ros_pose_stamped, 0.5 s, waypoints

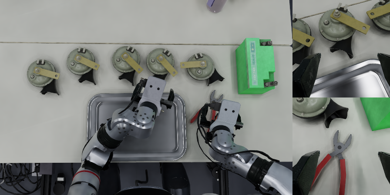R 265 -230 68, 71 -21 -67, -26 -97 3, 78. L 329 -43 95, 71 -27 -65, -35 -94 1, 77. Camera 150 0 915, 18 -1 -98, -2 -100 1
right_pose: {position: {x: 0.2648, y: -0.2299, z: 0.0682}, orientation: {x: 0.908, y: -0.112, z: 0.399, w: 0.068}}
right_gripper: {position: 0.0780}
left_pose: {position: {x: 0.3286, y: -0.0434, z: 0.0952}, orientation: {x: 0.895, y: -0.161, z: 0.410, w: 0.079}}
left_gripper: {position: 0.0774}

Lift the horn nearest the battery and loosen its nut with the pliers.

right_pose: {position: {x: 0.2617, y: -0.2508, z: 0.0874}, orientation: {x: 0.916, y: 0.021, z: 0.400, w: -0.009}}
right_gripper: {position: 0.0779}
left_pose: {position: {x: 0.2979, y: -0.1134, z: 0.0794}, orientation: {x: 0.887, y: -0.200, z: 0.406, w: 0.087}}
left_gripper: {position: 0.0776}
